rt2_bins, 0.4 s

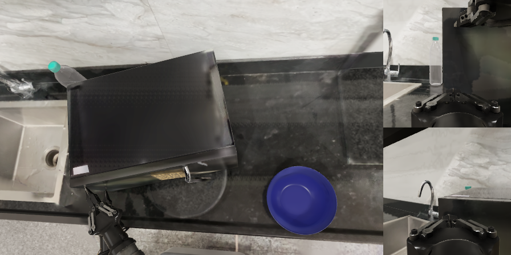R 494 212 212, 76 65 0, 65 -76 -1, 0. L 489 220 86, 98 19 1, 19 -98 0, 0. Camera 476 -193 885, 27 18 -95, 5 -98 -17

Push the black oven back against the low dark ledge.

0 129 130 128 128 127 127 255 129 127 128 128 128 127 255
